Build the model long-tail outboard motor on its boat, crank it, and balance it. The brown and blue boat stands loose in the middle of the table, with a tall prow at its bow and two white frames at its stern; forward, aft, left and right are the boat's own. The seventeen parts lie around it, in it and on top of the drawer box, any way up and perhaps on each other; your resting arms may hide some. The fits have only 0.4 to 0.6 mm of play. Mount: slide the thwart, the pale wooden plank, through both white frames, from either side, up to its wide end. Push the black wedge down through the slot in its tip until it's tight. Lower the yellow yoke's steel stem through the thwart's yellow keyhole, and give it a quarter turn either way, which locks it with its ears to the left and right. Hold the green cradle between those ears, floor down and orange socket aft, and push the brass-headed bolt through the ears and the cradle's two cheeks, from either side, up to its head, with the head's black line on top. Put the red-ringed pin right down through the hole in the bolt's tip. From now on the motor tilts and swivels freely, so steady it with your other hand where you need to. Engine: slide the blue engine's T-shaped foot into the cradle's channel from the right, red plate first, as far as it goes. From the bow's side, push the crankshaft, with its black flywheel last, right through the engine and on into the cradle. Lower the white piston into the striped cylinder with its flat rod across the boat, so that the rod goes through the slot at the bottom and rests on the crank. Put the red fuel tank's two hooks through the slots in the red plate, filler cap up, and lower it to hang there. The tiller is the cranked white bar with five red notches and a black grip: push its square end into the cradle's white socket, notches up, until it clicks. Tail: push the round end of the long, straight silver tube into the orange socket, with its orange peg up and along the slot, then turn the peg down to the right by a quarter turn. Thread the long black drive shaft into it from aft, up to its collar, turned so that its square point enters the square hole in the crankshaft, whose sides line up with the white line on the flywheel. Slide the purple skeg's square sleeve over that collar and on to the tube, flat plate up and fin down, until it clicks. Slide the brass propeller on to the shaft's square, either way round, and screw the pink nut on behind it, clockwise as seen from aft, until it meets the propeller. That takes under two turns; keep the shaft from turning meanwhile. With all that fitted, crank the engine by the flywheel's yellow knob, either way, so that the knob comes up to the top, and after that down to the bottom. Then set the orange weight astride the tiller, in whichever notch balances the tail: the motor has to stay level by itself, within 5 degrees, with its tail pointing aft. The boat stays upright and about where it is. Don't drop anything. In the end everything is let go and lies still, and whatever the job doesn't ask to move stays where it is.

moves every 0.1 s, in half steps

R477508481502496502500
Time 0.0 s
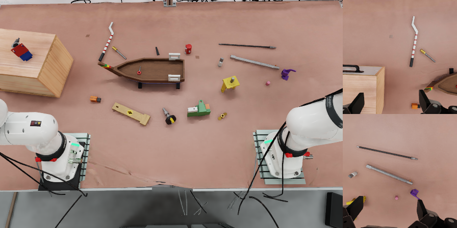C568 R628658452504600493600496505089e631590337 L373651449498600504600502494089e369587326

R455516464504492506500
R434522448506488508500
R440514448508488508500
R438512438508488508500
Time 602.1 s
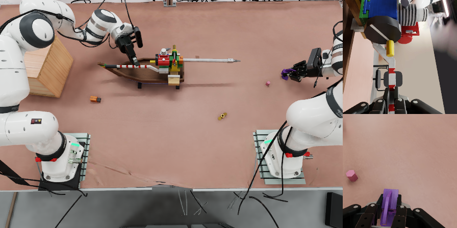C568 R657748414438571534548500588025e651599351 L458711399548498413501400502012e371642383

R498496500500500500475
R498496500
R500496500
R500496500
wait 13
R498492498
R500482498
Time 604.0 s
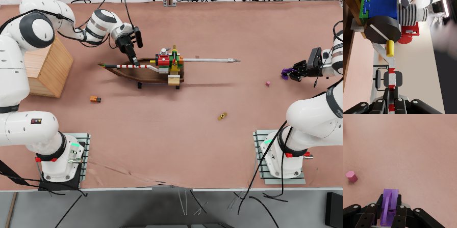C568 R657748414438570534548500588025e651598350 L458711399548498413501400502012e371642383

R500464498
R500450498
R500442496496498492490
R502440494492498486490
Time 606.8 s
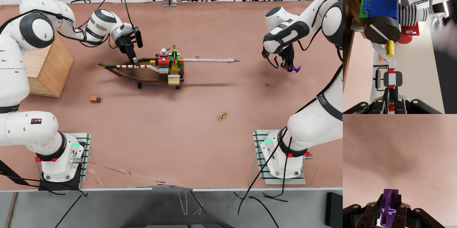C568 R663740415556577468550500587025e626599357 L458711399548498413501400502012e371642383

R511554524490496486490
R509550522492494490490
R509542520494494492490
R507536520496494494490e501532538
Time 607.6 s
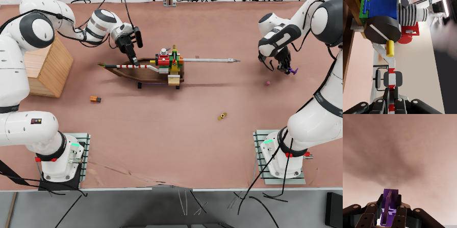C568 R664748415560572465550500587025e624605364 L458711399548498413501400502012e371642383

R505536518
R505536518
R503534518
R503532520
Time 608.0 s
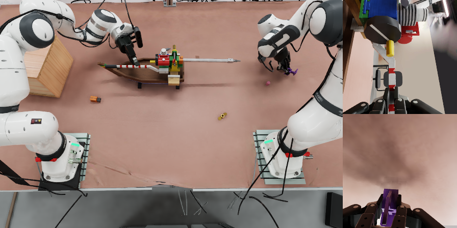C568 R664749415561571465550500587025e624606365 L458711399548498413501400502012e371642383

R503528520
R503528520
R503526520
R503526518
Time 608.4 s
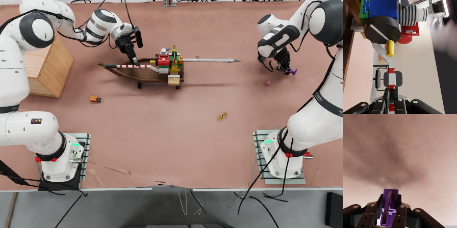C568 R664750416561571465549500587025e624607366 L458711399548498413501400502012e371642383

R503526516
R504520510
R502512506
R500502504
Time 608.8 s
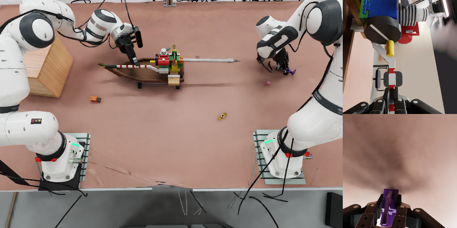C568 R664753418562571466548501588025e624610368 L458711399548498413501400502012e371642383

hold
hold
hold
hold
R500498498500500502533
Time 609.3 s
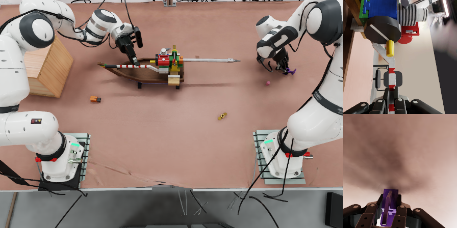C568 R664753418562571466548500588025e624610368 L458711399548498413501400502012e371642383

R500498498500500502533
R500498498500500502533
R500498496500500500525
R500498496500500500513
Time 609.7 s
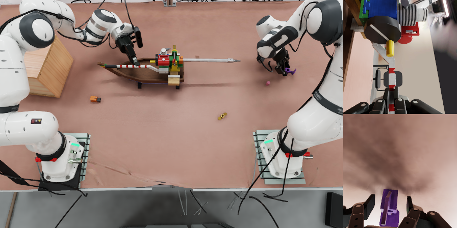C568 R664753418561571466548500588057e625610368 L458711399548498413501400502012e371642383

R498498496
R498498496
R500498496
R500498496
R500498496
R500498496
R500496496
R494490500
R490484504
R482476509
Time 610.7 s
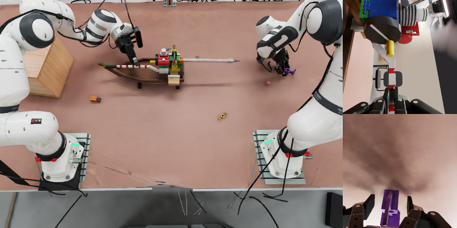C568 R664753418561571466548500588058e625609368 L458711399548498413501400502012e371642383

R478468511
R474460513504502508500
R474456511506502514500
R480458505511502528500
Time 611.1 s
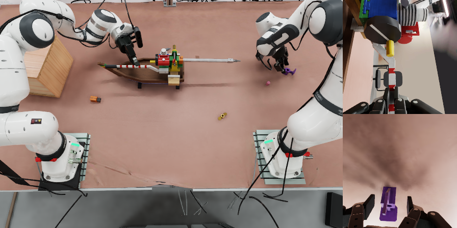C568 R661749421560574470547499588058e625607365 L458711399548498413501400502012e371642383

R484462495517502541500
R494470488520502549500
R501472480522504553500
R503478478524502553500
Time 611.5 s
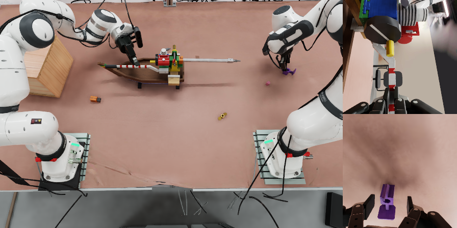C568 R661746422542588478547500588058e631600357 L458711399548498413501400502012e371642383

R501482478524502553500
R501488480524502551500
R501492482524500549500
R498494488517500535500
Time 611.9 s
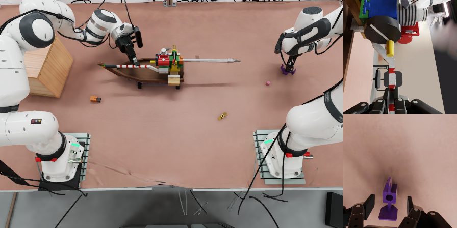C568 R663746420518598490547501588058e638595348 L458711399548498413501400502012e371642383

R498496490517500531500
R494498494515500531500
R494498498515500527500
R500498498511500522500
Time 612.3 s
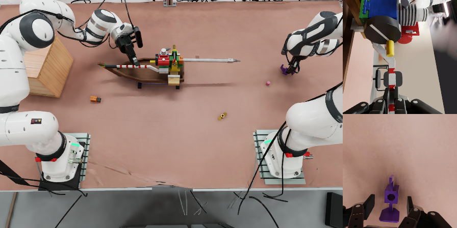C568 R664747418504600497547501588058e640594346 L458711399548498413501400502012e371642383

R498494500508500514500
R494492502506500508500
R492490504504500506500
R490490504
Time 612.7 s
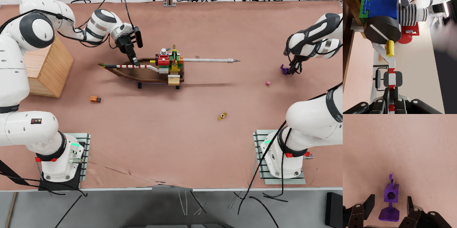C568 R664747418501600499547501588058e642594345 L458711399548498413501400502012e371642383

R492490504
R496492502
R498494500
R498496498
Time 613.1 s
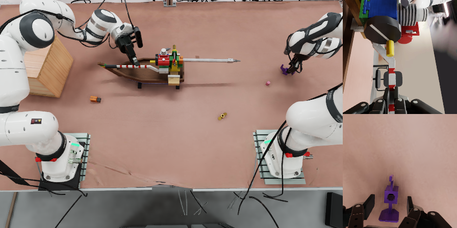C568 R663746419499600500547500588058e641593345 L458711399548498413501400502012e371642383

hold
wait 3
R500516500500502500500
R500526500
R500532500500502498500
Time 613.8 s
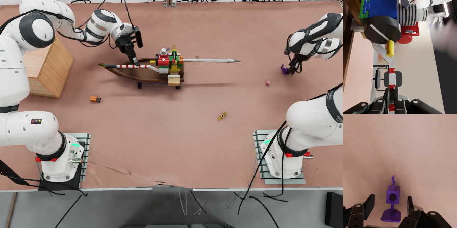C568 R663746418499600500547501588058e641593344 L458711399548498413501400502012e371642383

R500538504
R502540508
R502542510
R504542512
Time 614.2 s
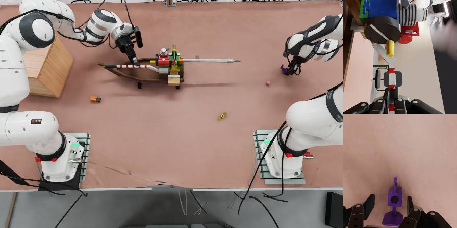C568 R663749417499600500547501588058e642594346 L458711399548498413501400502012e371642383

R504536512
R504536514
R504534514
R503530516
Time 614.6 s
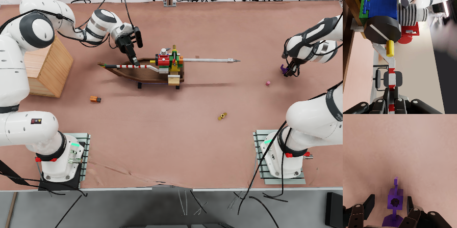C568 R663751417499600500547501588058e642595348 L458711399548498413501400502012e371642383

R503526516
R503524516
R503520516
R503520516
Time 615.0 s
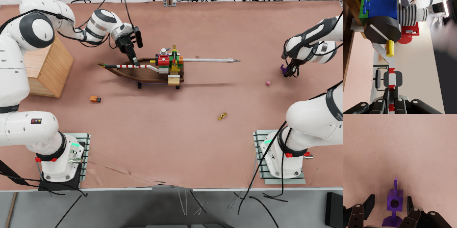C568 R663753417499600500547500588058e643596349 L458711399548498413501400502012e371642383

R504518514
R504516514
R502510510
R502504506
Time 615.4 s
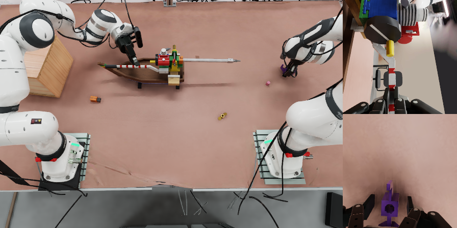C568 R663755418499600500548500588058e643597351 L458711399548498413501400502012e371642383

hold
R502494498
R504494496
R504494494
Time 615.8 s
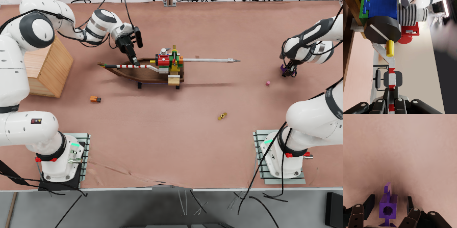C568 R663756419500600500548500588058e643598352 L458711399548498413501400502012e371642383

R502494494
R500494496
R498494496
R498494496
R498494496
R500494496
R500494496
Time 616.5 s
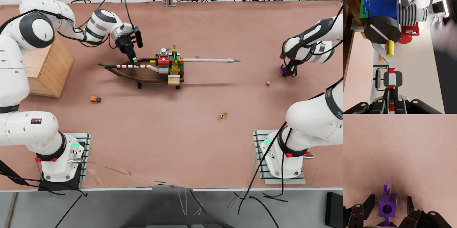C568 R663755419500600500548500588058e643597352 L458711399548498413501400502012e371642383

R498496494
R498496494
R498498494
R498500494
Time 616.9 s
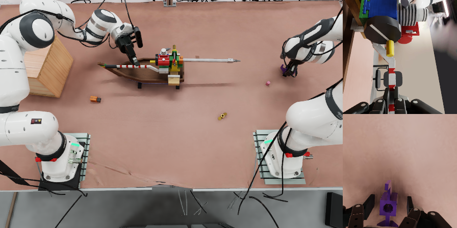C568 R663755419500600500548500588058e643597351 L458711399548498413501400502012e371642383

hold
hold
hold
hold
hold
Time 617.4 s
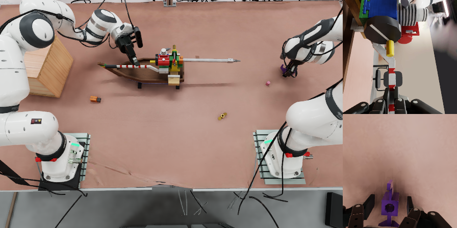C568 R663755418500600500548500588058e643597351 L458711399548498413501400502012e371642383

R500500502500500500460
R500500502500500500460
R500500502500500500460
R500500502500500500460
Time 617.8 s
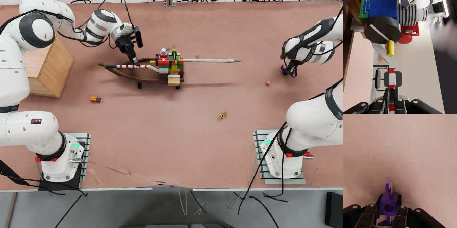C568 R663755418500600500548500588025e643597351 L458711399548498413501400502012e371642383

R500500502500500500474
R500500502500500500475
R500500502500500500475
R500500502500500500475
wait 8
R500490502
R500482502
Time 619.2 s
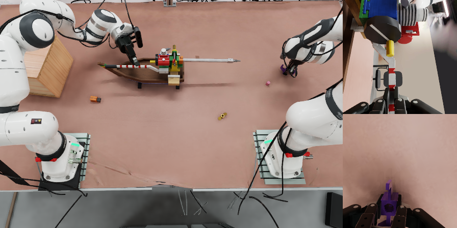C568 R663755418500600500548500588025e643597351 L458711399548498413501400502012e371642383

R500466500
R500452498
R498432496496506502490
R494416492494512504490
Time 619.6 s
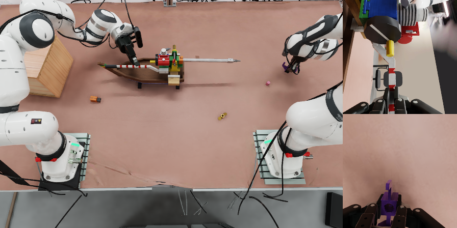C568 R663748419500600499549501587025e642594346 L458711399548498413501400502012e371642383

R488422486488526508490
R485434481484536511490
R479448479481544515490
R475460481479546517490
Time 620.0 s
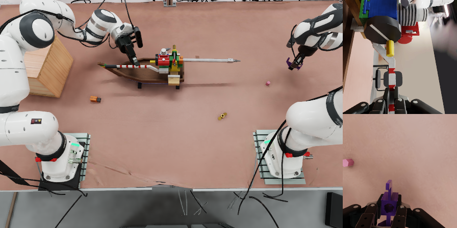C568 R662737415496599490563510577025e639591339 L458711399548498413501400502012e371642383

R473466483479548517490
R471468485479548519490
R468468487479550519490
R466468489479550519490
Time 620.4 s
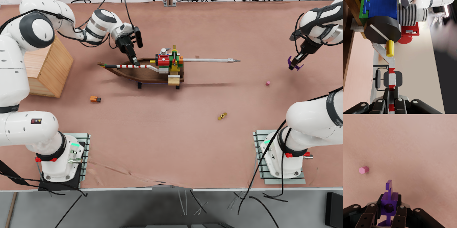C568 R658732411486597480578523558025e639590337 L458711399548498413501400502012e371642383

R464468491477550519490
R460468493477548519490
R458470495477548519490
R458472497477548519490
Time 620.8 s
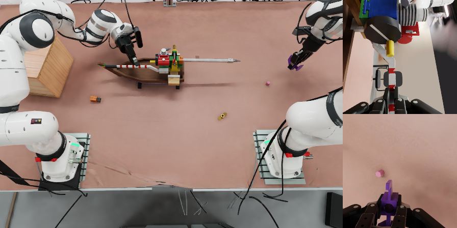C568 R653727408474593473587535534025e640590337 L458711399548498413501400502012e371642383

R456474498477548519490
R456476500475548521490
R454480502475548521490
R454482504473548521490
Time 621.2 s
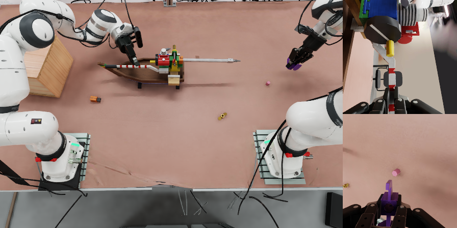C568 R647721404462586468590543509025e640590337 L458711399548498413501400502012e371642383

R454486508473548521490
R454488512471548523490
R451490516471546523490
R451490518471546523490
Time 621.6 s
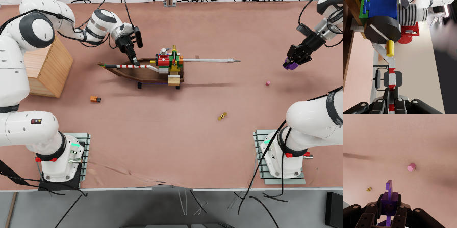C568 R640717402448578465585549482025e641591338 L458711399548498413501400502012e371642383

R451492522469546523490
R449492524469546525490
R449490526469544525490
R449490526469544525490
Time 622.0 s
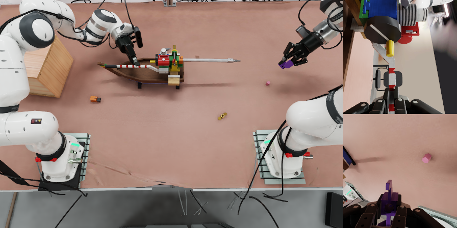C568 R633714402435567465575550456025e643592341 L458711399548498413501400502012e371642383

R449492528467544525490
R449496530467542527490
R449498534467542527490
R449500536467542527490
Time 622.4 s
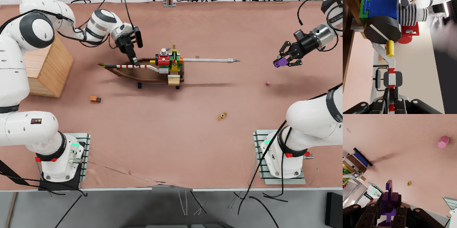C568 R625712402424556467562547437025e644593344 L458711399548498413501400502012e371642383

R451500538465542529490
R451500536465540529490
R451502536465540531490
R451502538465540531490
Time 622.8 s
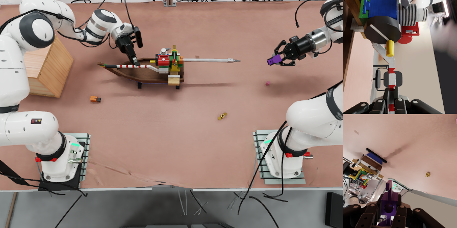C568 R616710404412538472542538418025e646596349 L458711399548498413501400502012e371642383

R449504538465540531490
R449504536463538531490
R449506534463538533490
R447506534463536533490
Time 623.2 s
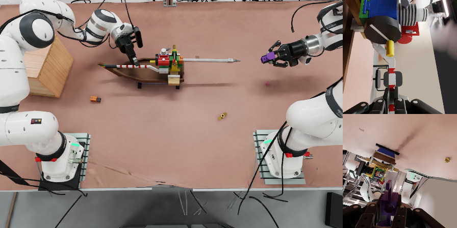C568 R608709407404521480525525406025e648600354 L458711399548498413501400502012e371642383

R447512532465536535490
R447516532465534535490
R445526530469532533490
R449532530473528529490
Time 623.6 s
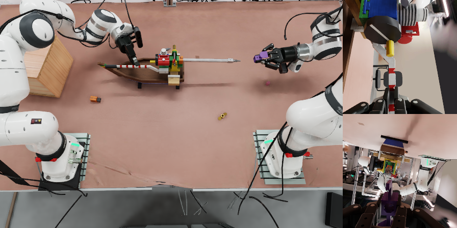C568 R600709408401505489511511401025e649604359 L458711399548498413501400502012e371642383

R459532529479524521490
R467532527487520516490
R475530525494516510490
R481526525498514506490
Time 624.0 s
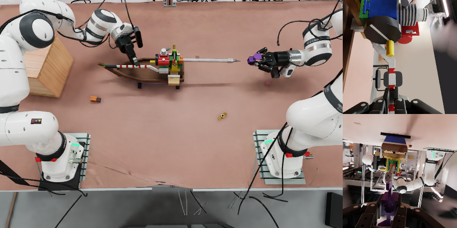C568 R595713409400498493507504400025e650608364 L458711399548498413501400502012e371642383

R485524525500514504490
R487526526500514502490
R485528525502514502490
R483532523502512500490
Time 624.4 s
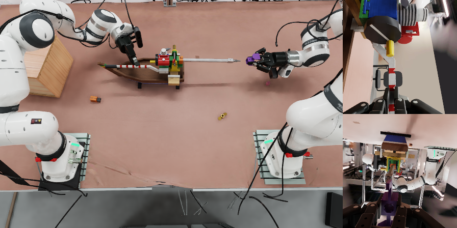C568 R593713409400496493507503400025e650609365 L458711399548498413501400502012e371642383

R483534523502512500490
R483534523502512500490
R487532524502514500490
R489532524502514498490
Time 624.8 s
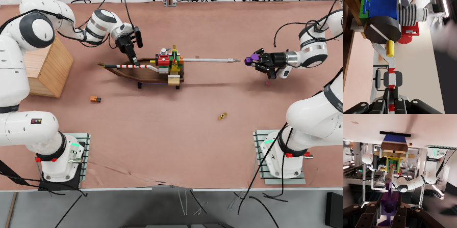C568 R591714409400495493507503400025e650609365 L458711399548498413501400502012e371642383

R491530524504512498490
R493528524504512498490
R493528524504512498490
R493528524504512498490
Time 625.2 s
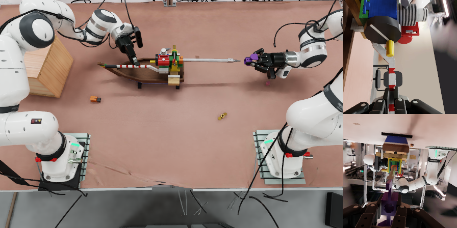C568 R591715410400496495505503400025e650610366 L458711399548498413501400502012e371642383

R493524518504510500490
R496516510502506500490
R500508504
hold
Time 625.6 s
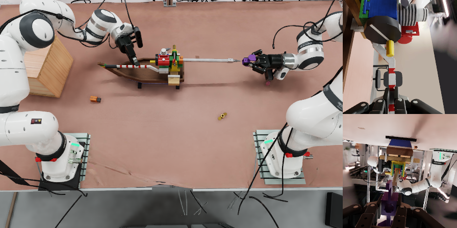C568 R590718411400496498502504400025e650611367 L458711399548498413501400502012e371642383

R504496504
R504494504
R504496502
R504496502
R502496500
R502496500
R502496500
R502496498
R502496498
R500496498
R500496498
R498496498
R498496498
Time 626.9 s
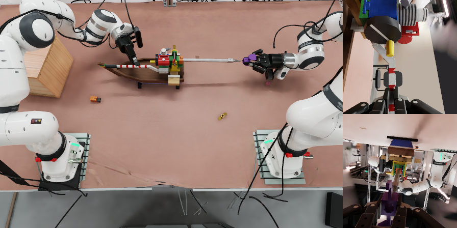C568 R591718412400496499501504400025e650611367 L458711399548498413501400502012e371642383

R498498496
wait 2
R500500496
R498500496
R496500496
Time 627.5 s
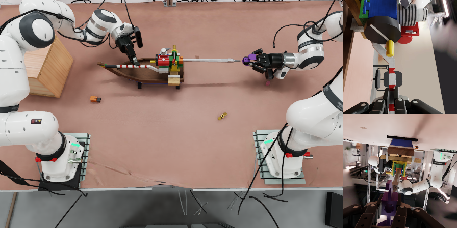C568 R590717412400496499501504400025e650611367 L458711399548498413501400502012e371642383

R492500496
R490500496
R486500498
R484500497
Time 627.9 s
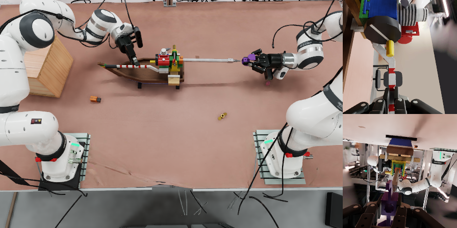C568 R589717412400496498502504400025e650611367 L458711399548498413501400502012e371642383

R484500499
R482500501
R482500503
R480500505
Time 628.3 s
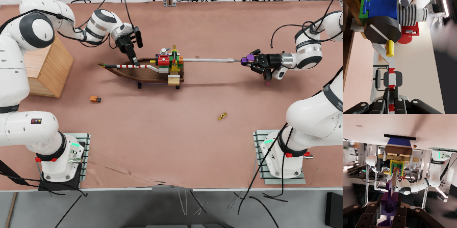C568 R588717411400496497503504400025e650611367 L458711399548498413501400502012e371642383

R480500505
R478502505
R478502505
R478502505
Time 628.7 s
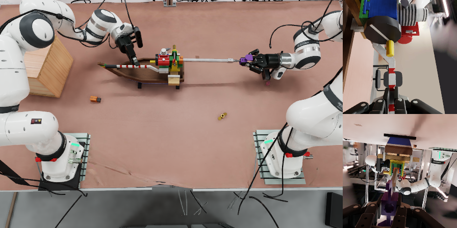C568 R586717411400495497503504400025e649611367 L458711399548498413501400502012e371642383

R478502505
R478502507
R478502507
R478502507
